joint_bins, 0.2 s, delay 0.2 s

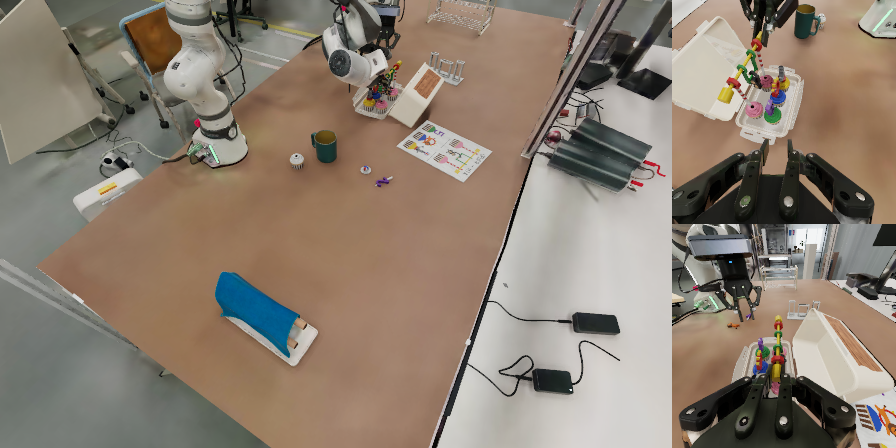R joints 19 14 23 -132 101 148 -138, 399 -53 148, 5 81 -58, 100 -6 1, 17. L joints -64 -3 6 -154 -89 172 105, 296 159 123, 13 -50 -86, -97 -26 0, 33. Camera 861 -1148 858, -32 50 -81, 86 50 -3

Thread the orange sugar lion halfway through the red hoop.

128 128 128 128 128 128 128 0 128 128 128 128 128 128 128 93
